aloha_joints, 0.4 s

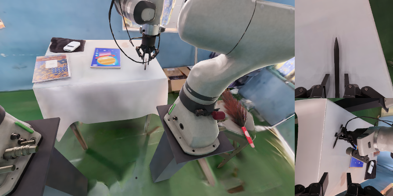R joints -32 27 -1 -93 34 85 129, 530 -454 253, -13 73 -67, -12 66 74, 35. L joints -35 49 -19 -91 21 135 -47, 429 -236 14, 0 0 -100, -29 -96 0, 27. Camera -244 -28 445, 64 -25 -73, -24 -96 12
[-0.612, 0.849, -0.334, -1.591, 0.364, 2.361, -0.824, 0.31, -0.552, 0.473, -0.022, -1.619, 0.586, 1.478, 2.248, 0.39]

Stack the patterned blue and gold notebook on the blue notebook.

[-0.570, 0.700, -0.361, -1.694, 0.327, 2.317, -0.800, 0.85, -0.552, 0.473, -0.022, -1.619, 0.586, 1.478, 2.248, 0.40]
